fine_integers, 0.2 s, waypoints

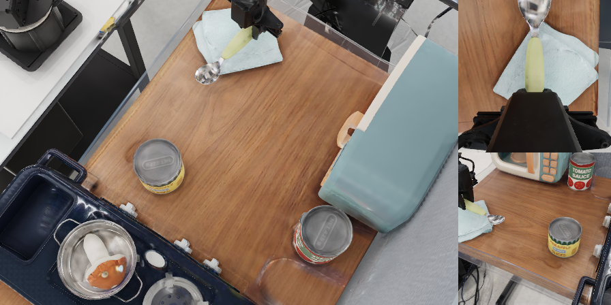R 274 184 47, 0 -2 -100, -100 9 0, 20. Camera 503 -186 796, -18 24 -95, 80 59 0
27351,18357,4707,21076,-23096,196,2007

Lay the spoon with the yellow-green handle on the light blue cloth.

26186,19772,3966,20995,-23076,38,849
